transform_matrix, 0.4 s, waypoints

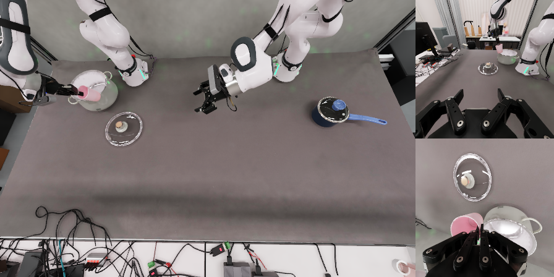R 271 -692 226, -29 33 -90, -3 -94 -34, 6. L 387 -54 295, 8 -86 -50, -100 -9 1, 88. Camera 802 35 935, -35 -4 -94, 0 100 -4
right matrix: 0.956 -0.028 -0.293 0.271 0.073 -0.941 0.329 -0.692 -0.285 -0.336 -0.898 0.226; gripper: 0.006
left matrix: 0.053 -0.995 0.079 0.387 -0.498 -0.095 -0.862 -0.054 0.866 0.007 -0.501 0.295; gripper: 0.088

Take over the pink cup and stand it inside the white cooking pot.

right matrix: 0.946 0.000 -0.324 0.171 0.118 -0.931 0.346 -0.773 -0.302 -0.365 -0.881 0.216; gripper: 0.000
left matrix: 0.040 -0.996 0.082 0.386 -0.500 -0.091 -0.861 -0.053 0.865 -0.006 -0.502 0.297
